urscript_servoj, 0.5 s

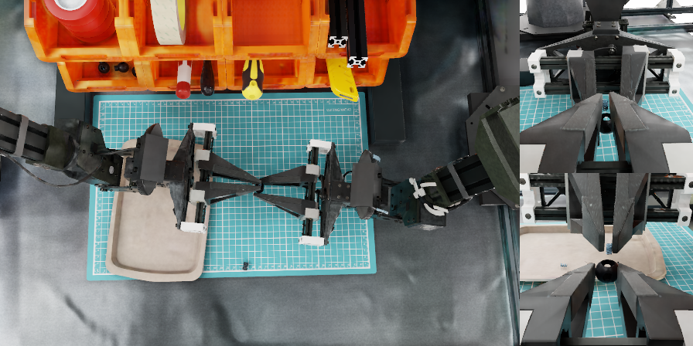R joints 22 34 51 30 -86 -3, -63 -36 72, 13 99 1, 99 -13 0, 13. L joints -7 29 44 -1 -72 0, -60 -19 97, -13 -99 0, -99 13 1, 2. Camera -176 -5 800, 18 -4 -98, -3 -100 3
servoj([0.3834, 0.5903, 0.8905, 0.5238, -1.4942, -0.0465]) # right
rq_move(195) # right
servoj([-0.1267, 0.5020, 0.7668, -0.0115, -1.2588, 0.0073]) # left
rq_move(245) # left

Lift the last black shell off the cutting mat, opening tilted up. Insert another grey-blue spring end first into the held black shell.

rq_move(255) # right
servoj([-0.1270, 0.5213, 0.7612, -0.0076, -1.2604, 0.0071]) # left
rq_move(255) # left
